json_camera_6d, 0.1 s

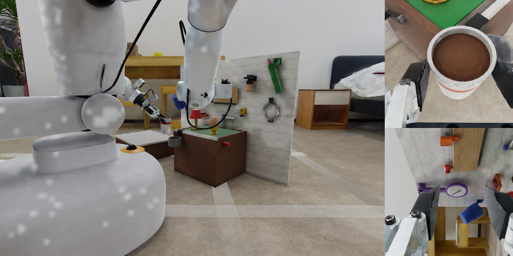R 95 -160 879, 27 -18 95, 1 98 18, 41. L -142 -33 1104, 76 64 10, -3 19 -98, 57. Camera 448, 0 -98 -18
{"right": {"position": [0.095, -0.160, 0.879], "rotation": [0.962, 0.044, -0.268, 0.005, 0.983, 0.182], "gripper": 0.041}, "left": {"position": [-0.142, -0.033, 1.104], "rotation": [0.652, -0.739, -0.167, -0.031, 0.194, -0.980], "gripper": 0.057}}

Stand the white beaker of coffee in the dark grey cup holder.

{"right": {"position": [0.095, -0.160, 0.879], "rotation": [0.962, 0.044, -0.269, 0.005, 0.983, 0.182], "gripper": 0.042}, "left": {"position": [-0.120, -0.036, 1.075], "rotation": [0.638, -0.752, -0.163, -0.030, 0.187, -0.982], "gripper": 0.040}}
